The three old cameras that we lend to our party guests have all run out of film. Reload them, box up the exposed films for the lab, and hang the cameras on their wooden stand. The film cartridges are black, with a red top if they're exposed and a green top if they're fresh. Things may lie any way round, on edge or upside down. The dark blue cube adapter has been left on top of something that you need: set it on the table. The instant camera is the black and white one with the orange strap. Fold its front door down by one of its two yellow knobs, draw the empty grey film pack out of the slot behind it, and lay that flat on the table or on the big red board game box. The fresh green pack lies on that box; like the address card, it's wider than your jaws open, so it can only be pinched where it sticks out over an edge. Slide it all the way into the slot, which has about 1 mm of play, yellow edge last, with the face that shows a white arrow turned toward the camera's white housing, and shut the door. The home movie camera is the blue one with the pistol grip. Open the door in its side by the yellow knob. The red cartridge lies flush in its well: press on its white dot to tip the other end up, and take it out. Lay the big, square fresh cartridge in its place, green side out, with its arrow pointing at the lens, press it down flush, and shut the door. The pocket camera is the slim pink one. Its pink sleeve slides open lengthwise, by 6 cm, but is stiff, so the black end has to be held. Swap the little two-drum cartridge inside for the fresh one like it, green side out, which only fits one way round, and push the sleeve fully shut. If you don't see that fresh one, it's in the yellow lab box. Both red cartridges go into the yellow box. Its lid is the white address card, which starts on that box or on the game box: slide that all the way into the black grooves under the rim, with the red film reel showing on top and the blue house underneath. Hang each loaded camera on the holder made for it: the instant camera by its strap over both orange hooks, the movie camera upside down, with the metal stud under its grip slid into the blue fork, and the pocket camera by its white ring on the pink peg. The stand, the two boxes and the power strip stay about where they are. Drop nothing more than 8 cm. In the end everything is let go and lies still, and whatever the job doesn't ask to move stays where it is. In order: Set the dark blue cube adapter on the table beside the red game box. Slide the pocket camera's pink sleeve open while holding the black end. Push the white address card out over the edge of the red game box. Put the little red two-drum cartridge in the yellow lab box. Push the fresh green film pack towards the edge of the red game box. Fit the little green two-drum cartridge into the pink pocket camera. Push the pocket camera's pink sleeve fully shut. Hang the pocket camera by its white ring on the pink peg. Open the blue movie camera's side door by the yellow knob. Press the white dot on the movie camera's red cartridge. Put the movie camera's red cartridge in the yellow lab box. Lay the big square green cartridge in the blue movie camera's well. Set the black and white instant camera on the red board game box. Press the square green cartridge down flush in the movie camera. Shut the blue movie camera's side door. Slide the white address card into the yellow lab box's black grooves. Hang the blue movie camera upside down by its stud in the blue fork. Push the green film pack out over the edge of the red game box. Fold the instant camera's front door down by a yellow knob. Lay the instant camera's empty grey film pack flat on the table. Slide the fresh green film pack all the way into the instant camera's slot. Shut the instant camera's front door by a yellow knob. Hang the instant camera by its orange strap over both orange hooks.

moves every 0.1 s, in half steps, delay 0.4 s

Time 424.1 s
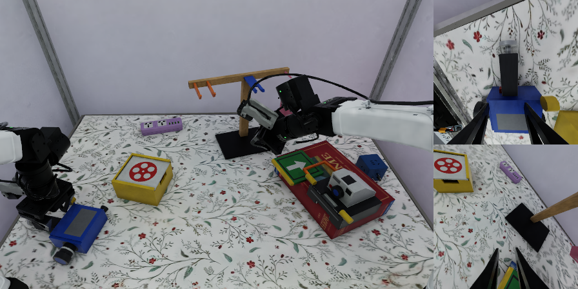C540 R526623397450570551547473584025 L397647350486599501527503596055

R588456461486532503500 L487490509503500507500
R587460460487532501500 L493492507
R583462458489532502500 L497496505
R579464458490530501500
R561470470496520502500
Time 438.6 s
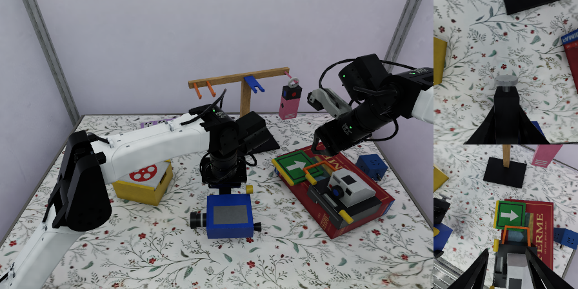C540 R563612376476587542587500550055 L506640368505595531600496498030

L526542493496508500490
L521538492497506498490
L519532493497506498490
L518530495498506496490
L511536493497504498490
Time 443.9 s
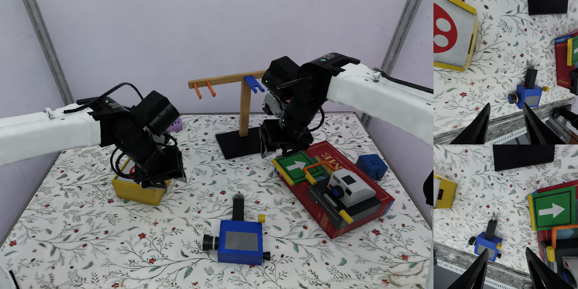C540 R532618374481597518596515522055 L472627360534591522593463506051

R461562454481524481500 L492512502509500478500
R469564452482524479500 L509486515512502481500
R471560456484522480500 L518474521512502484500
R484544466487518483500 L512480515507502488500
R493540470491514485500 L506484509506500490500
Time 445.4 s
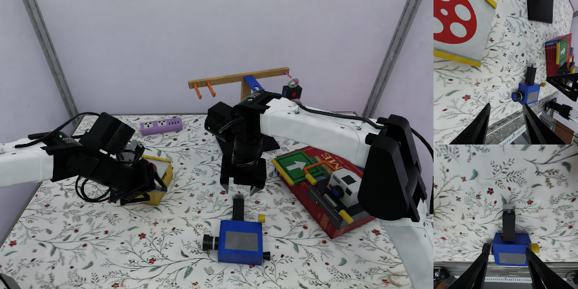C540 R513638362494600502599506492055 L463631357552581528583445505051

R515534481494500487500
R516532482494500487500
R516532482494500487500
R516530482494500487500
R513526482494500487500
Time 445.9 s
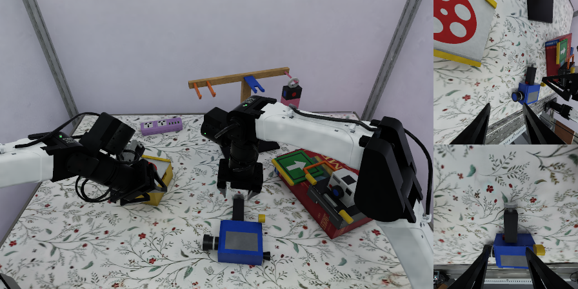C540 R511640361495600502599505490055 L463632357552581528583445505051

R507516488496498491500
R505508492497498493500
R505500496
R507496497
R506496499
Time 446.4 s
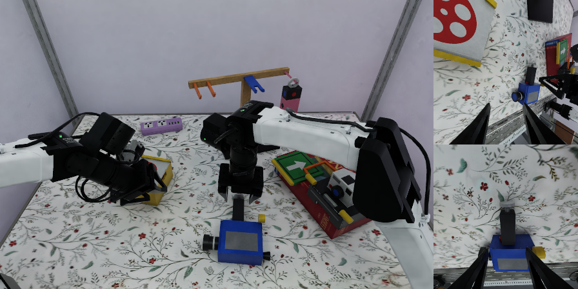C540 R512643360498600500599502490055 L463632357552581528583445505051

R503496499
R502496501
R499496502
R499496502
R498496503
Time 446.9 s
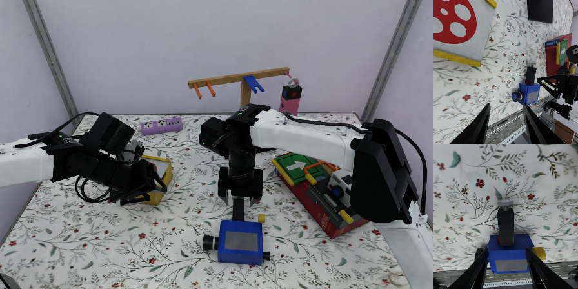C540 R513645359501600499600499491055 L463632357552581528583445505051

R498496503
R498496503
R498512503
R498526503
R497540505
R498554503
R496552507
R494550506
R493544507
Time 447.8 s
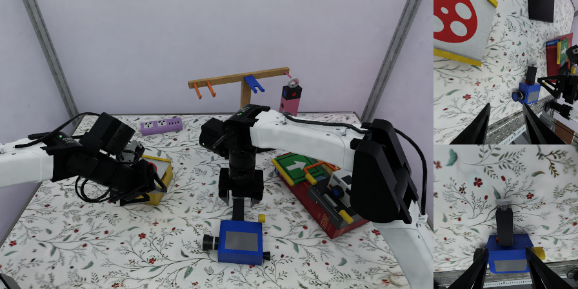C540 R514646359502600498600498491055 L463632357551581528584445506051

R494536506
R497534505
R498532503
R499534502
R499536502
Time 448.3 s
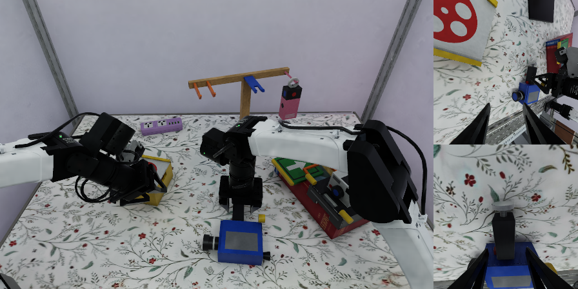C540 R513653359501600499600499491055 L463632357551581528584445506051

R501538503
R501532503
R501526503
R501518503
R502516501
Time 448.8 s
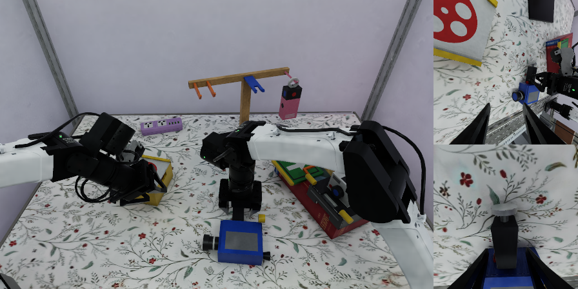C540 R513655359501600499600499491055 L463632357551581528584445506051

R502516501
R503516499
R502510501
R502506501
hold
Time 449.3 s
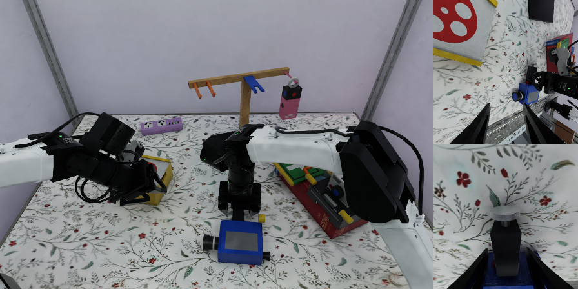C540 R513657359501600499600499491055 L463632357551581528584445506051

hold
hold
hold
R502498501500500500460
R502498501500500500460
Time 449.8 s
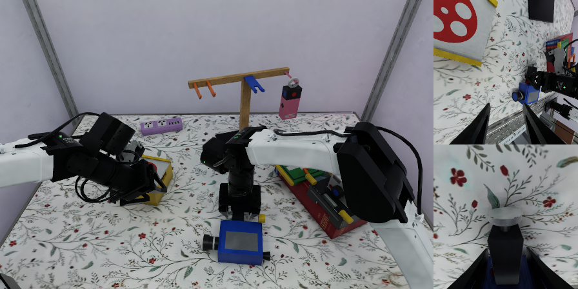C540 R513659359501600499600499491055 L463632357551581528584445506051

R500498500500500500473
R500498500500500500486
R500498500500500500486
R500498500500500500485
hold
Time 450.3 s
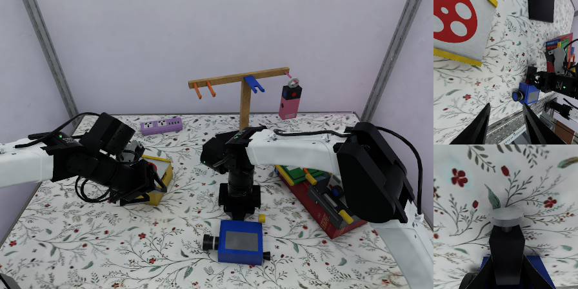C540 R513659359501600499600499492030 L463632357551581528584445506051

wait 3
R500474500
R500450500
R499424502
R496400502
R495382504505500508490
R500378500506500509490
R501378510518494513490
R496366526530490519490
R488364545543486525490
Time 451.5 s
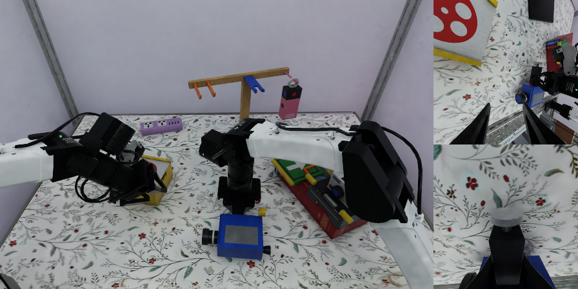C540 R512652360501600500600499491030 L463632357551581528584445506051

R483364560554484527490
R479378570559482526490
R478396576562482522490
R478408579561484520490
R477410585564486519490
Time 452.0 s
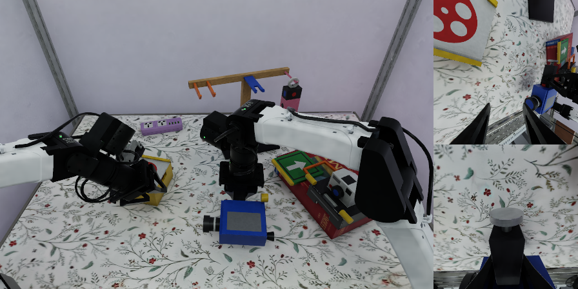C540 R513640363498600509600503496030 L463632357551581528584445506051

R478400588568488520490
R478390590573488520490
R480378591577492520490
R483370591580494520490
R486366589581498518490
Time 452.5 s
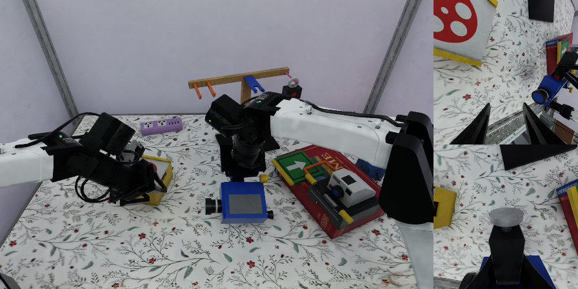C540 R512632375490593536599507509030 L463632357551581528584445506051

R491362589581500518490
R490372572566502518490
R497366569568506520490
R501360565571508519490
R514356563576512518490
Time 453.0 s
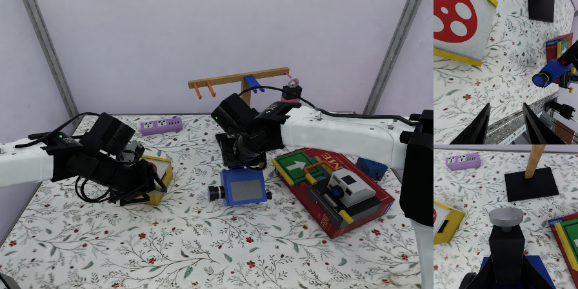C540 R512627386486578561598503519030 L463632357551581528584445506051

R510360551565512520490
R516354553569514522490
R509358541558512525490
R523358538563516524490
R533354538567522521490
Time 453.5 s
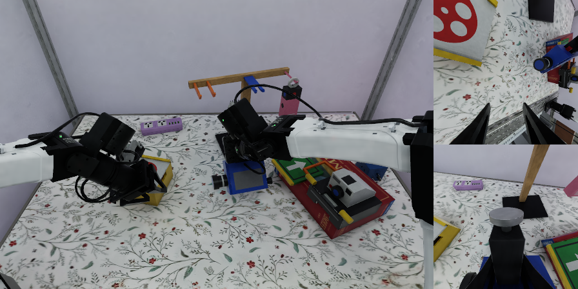C540 R514624394488561578598495519030 L463632357551581528584445506051

R527360532562520522490
R540358530563524524490
R551356528568528524490
R569366525572534524490
R584372525575538524490
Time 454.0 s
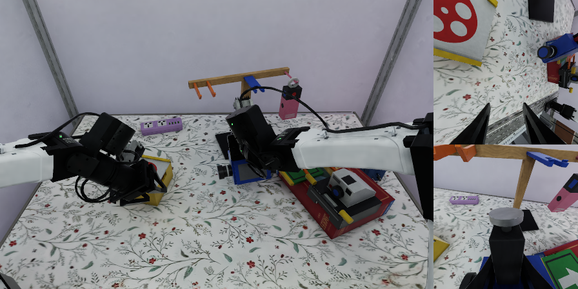C540 R518620398493545589598489513030 L463632357551581528584445506051

R575384535568538527490
R563396542563534528490
R543410544553528529490
R523436538542518524490
R507444530531510522490
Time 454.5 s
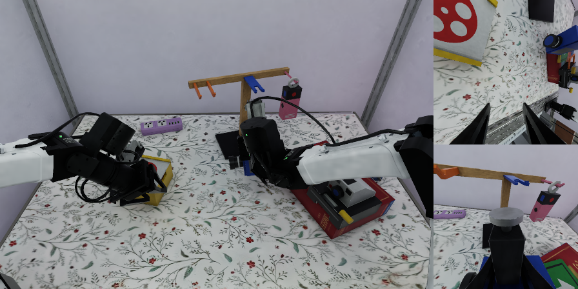C540 R527618402503525597599485500030 L463632357551581528584445506051

R497446527527506522490
R495448527522504521490
R495452527520504520490
R493456526519502519490
R491458525519502519490
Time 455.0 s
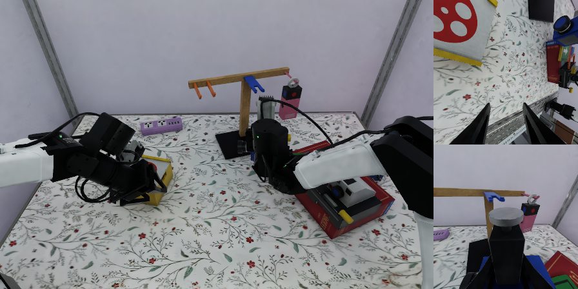C540 R534615408515508599598489486030 L463632357551581528584445506051

R491460525517500518490
R491462522516500520490
R494462517516500520490
R493460515516498520490
R493460512514498519490
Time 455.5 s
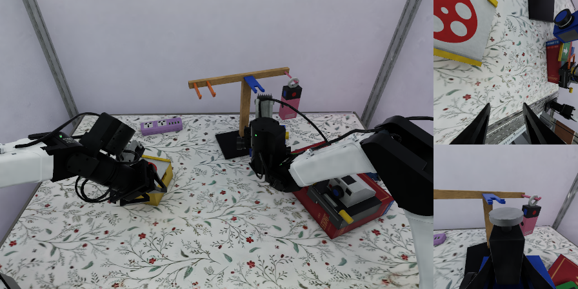C540 R534615412517505598598489484030 L463632357551581528584445506051

R493460512514498519490
R493460512514498519490
R492462509514498519490
R492464505514498516490
R493466500511498512490
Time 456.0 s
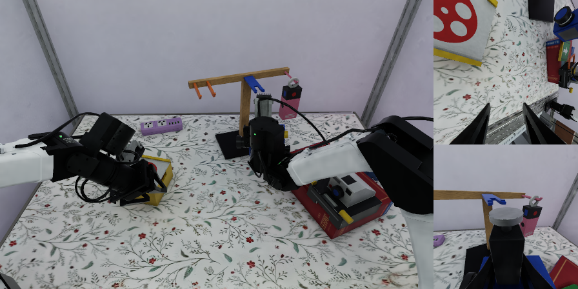C540 R533615413517505598598490483030 L463632357551581528584445506051

R491468499509498508490
R492472497507498507490
R494478498505498503490
R496486495
R496492495
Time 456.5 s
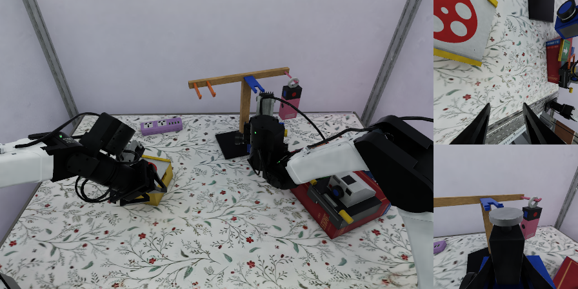C540 R534614415518503598598496482030 L463632357551581528584445506051

R496492495
R498494496
R499494497
R501494498
R499494497
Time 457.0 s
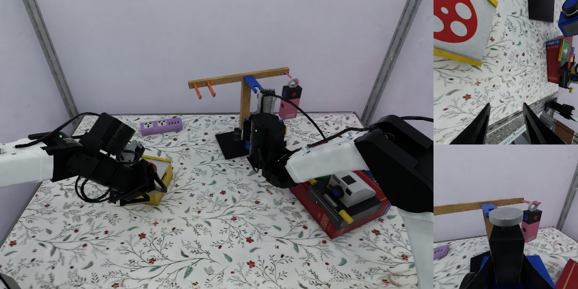C540 R533611415517500598598499483030 L463632357551581528584445506051

R501494498
R501494498
R503494499
R501496498
R501494498
R501494498
R501496498
hold
R500504500
R500506500
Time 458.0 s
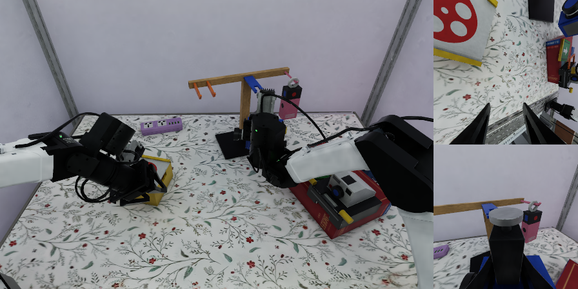C540 R533611415517500598598499483030 L463632357551581528584445506051

R500508500
R498510506498498499490
R497512512496498500490
R496514517
R493514519496496500490
R494512520
R498516522496496502490
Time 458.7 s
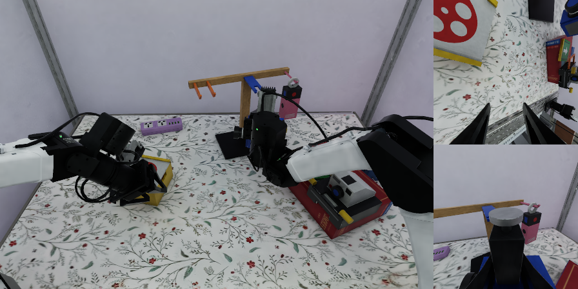C540 R533610415517500599599499483030 L463632357551581528584445506051

R500522526
R503524525
R503524521
R501528517
R500532514
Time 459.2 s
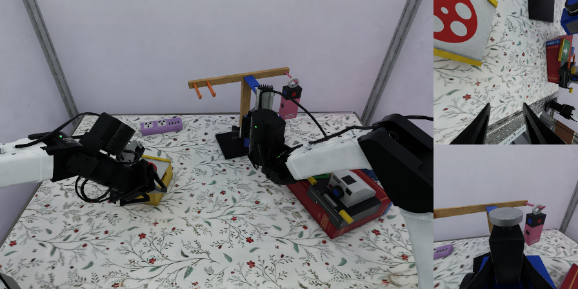C540 R531609416514501599599498486030 L463632357551581528584445506051

R500532514
R500530514
R501530513
R504526509
R502516504
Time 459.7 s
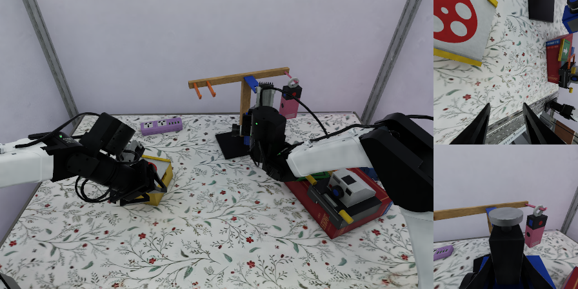C540 R532608417513501599599499487030 L463632357551581528584445506051

hold
R498494499
R498494499
R498494499
R501494498
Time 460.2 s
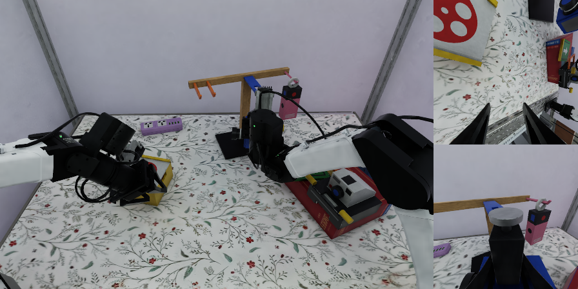C540 R532613419514503599599498486030 L463632357551581528584445506051

R498496499
R501496498
R498496499
R500496500
R501496498
R499496502
R500498504
R500498507
R502500508
R502504511
R502508511
R502510511
R504512509
R503512507
R503512507
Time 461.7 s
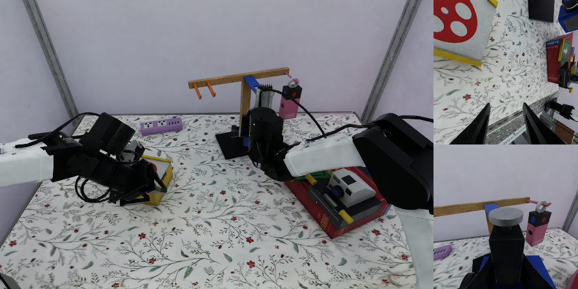C540 R532611420514502599599500486030 L463632357551581528584445506051

R501512506
R501510506
R501506503
hold
hold
hold
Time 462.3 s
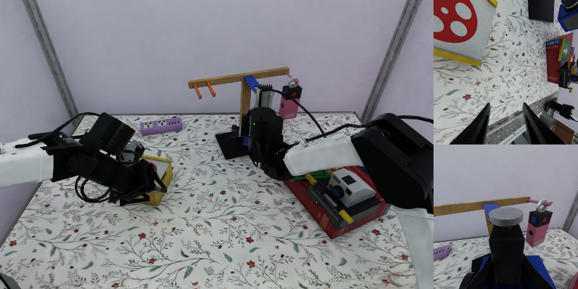C540 R532613421514503599599499486030 L463632357551581528584445506051

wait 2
R501496503
R500496504
R498496506
R500500507
R500504507
R499504509
R499504509
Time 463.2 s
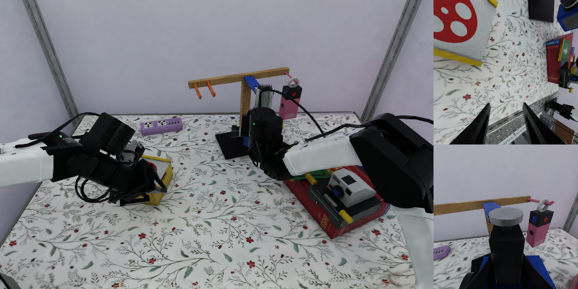C540 R532612421514502599599500486030 L463632357551581528584445506051

R499504509
R500506507
R498504506
R500506504
R501506506
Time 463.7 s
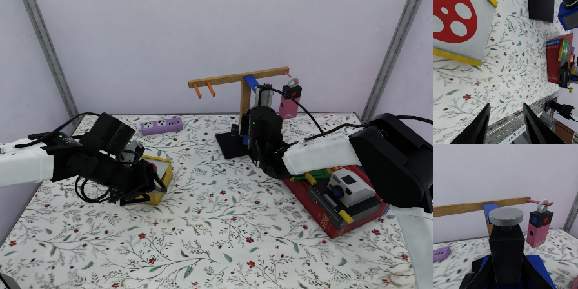C540 R532612422514502599599500486030 L463632357551581528584445506051

R500506504
R500506504
R498506503
R495508497
R495508497
R495508497
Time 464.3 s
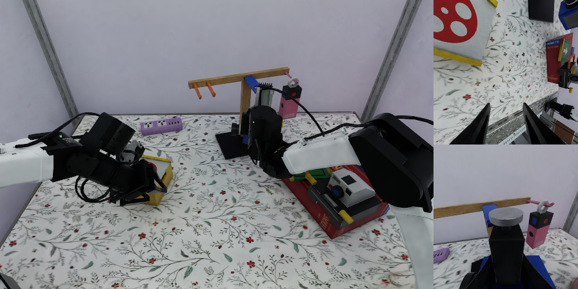C540 R532612423515502599599500485030 L463632357551581528584445506051

R495506497
R497510498
R497512498
R497514498
R496516500
R496516500
R496516500
R496516500
R496516500
R497514498
R498514499
R497514498
R497514498
R498512499
R498512499
